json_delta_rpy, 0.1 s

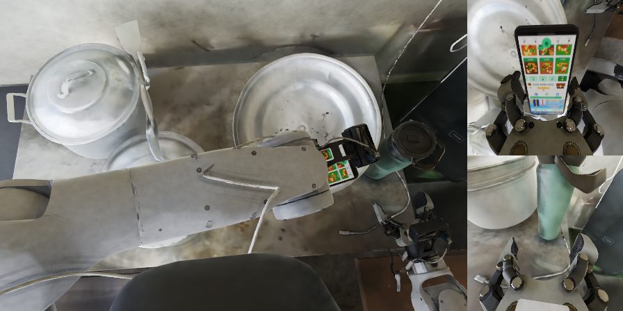R 309 -427 82, 99 16 -4, 16 -98 9, 106. L 348 -184 232, 25 -35 -90, -96 -24 -17, 88. Camera 190 -16 837, 32 -2 -95, -7 -100 0

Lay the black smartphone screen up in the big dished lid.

{"right": {"position": {"x": 6.2, "y": 0.1, "z": 1.2}, "rotation": {"roll": 1.3, "pitch": -0.4, "yaw": -1.6}, "grip": 0.96}, "left": {"position": {"x": 21.0, "y": -2.6, "z": -8.8}, "rotation": {"roll": -0.1, "pitch": -0.1, "yaw": 0.1}, "grip": 0.39}}
